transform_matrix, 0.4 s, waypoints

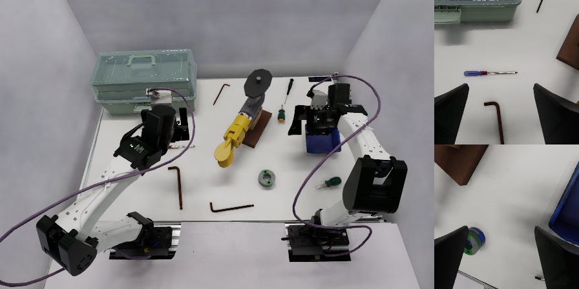R 347 -268 142, 47 38 -80, 16 -93 -34, 81. L 306 188 254, 87 -1 -49, 0 -100 3, 81. Camera -167 25 946, 50 2 -87, -1 -100 -2
right matrix: 0.866 0.165 0.472 0.347 -0.030 -0.925 0.378 -0.268 0.499 -0.341 -0.797 0.142; gripper: 0.081
left matrix: 0.488 0.001 0.873 0.306 0.028 -1.000 -0.014 0.188 0.872 0.031 -0.488 0.254; gripper: 0.081

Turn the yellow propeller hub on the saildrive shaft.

left matrix: 0.503 -0.125 0.855 0.312 -0.414 -0.903 0.112 0.036 0.758 -0.410 -0.506 0.261
